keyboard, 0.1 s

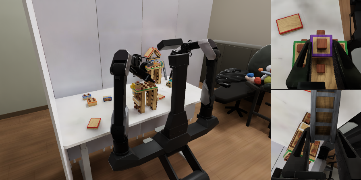R 277 431 1166, -39 91 -9, 77 27 -58, 31. L 111 406 1056, 72 60 36, 44 1 -90, 31. Camera 613, 0 41 91, 100 0 0

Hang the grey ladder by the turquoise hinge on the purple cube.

R> a7 r3 s6 k3 e2 j1 x31 L> d1 r2 x31
